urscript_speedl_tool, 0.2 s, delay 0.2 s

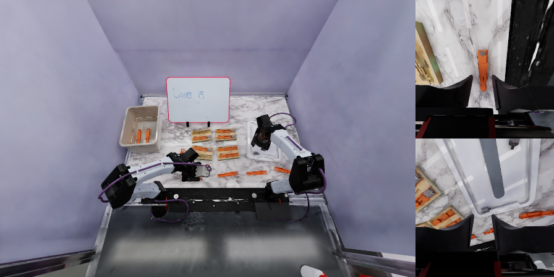R 299 869 443, 13 93 33, 91 2 -42, 47. L -96 930 280, 40 92 -4, -8 -1 -100, 51. Camera 957, 0 87 49, 100 0 0

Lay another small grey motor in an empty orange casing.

speedl(in_tool([0.002, 0.009, 0.007, -0.57, 0.03, 1.50]), a=5) # right
rq_move(112) # right
speedl(in_tool([-0.002, 0.004, 0.004, -0.02, 0.00, -0.03]), a=5) # left
rq_move(100) # left
